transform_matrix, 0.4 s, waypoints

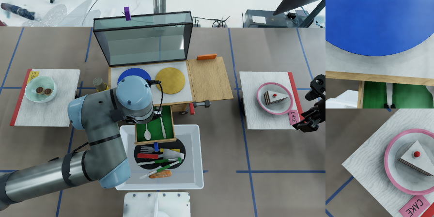R 344 -516 212, 0 0 -100, 68 -73 0, 56. L 379 37 141, 7 1 -100, 16 -99 0, 6. Camera 177 -26 811, 35 -1 -94, -2 -100 0
right matrix: 0.734 0.679 0.001 0.344 0.679 -0.734 -0.002 -0.516 -0.001 0.002 -1.000 0.212; gripper: 0.056
left matrix: 0.985 0.158 0.073 0.379 0.157 -0.987 0.012 0.037 0.074 -0.001 -0.997 0.141; gripper: 0.006

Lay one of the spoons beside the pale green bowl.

right matrix: 0.734 0.679 0.001 0.344 0.679 -0.734 -0.002 -0.516 -0.001 0.002 -1.000 0.211
left matrix: 0.983 0.157 -0.097 0.380 0.156 -0.988 -0.014 0.037 -0.098 -0.002 -0.995 0.164; gripper: 0.000
